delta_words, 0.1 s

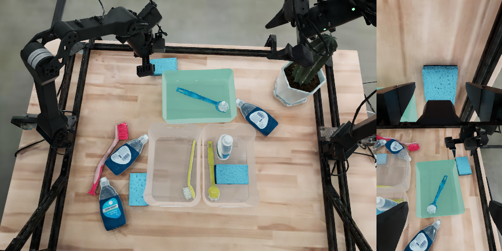R 199 576 391, -68 73 3, 5 0 100, 79. L -133 893 518, 21 98 0, -7 1 100, 79. Camera 939, 0 95 30, 100 0 0

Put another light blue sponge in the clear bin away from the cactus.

R tipaway 0 open 1 L right 3 down 8 tipaway 0 open 1
